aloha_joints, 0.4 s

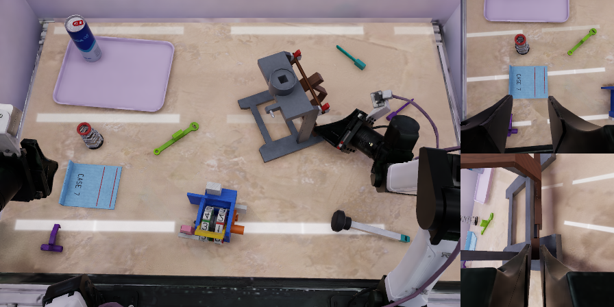R joints -6 116 41 52 -47 39, 416 -208 37, 70 66 -27, 22 -56 -80, 10. L joints 20 49 69 -58 20 15, 228 336 285, 82 -5 -58, -6 -100 0, 40. Camera 1 -10 907, 37 3 -93, 2 -100 -2
[0.343, 0.849, 1.212, -1.006, 0.350, 0.254, 0.47, -0.096, 2.027, 0.717, 0.913, -0.820, 0.675, 0.11]

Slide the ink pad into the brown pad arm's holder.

[0.343, 0.849, 1.212, -1.006, 0.350, 0.254, 0.47, -0.076, 2.053, 0.767, 0.868, -0.780, 0.698, 0.07]
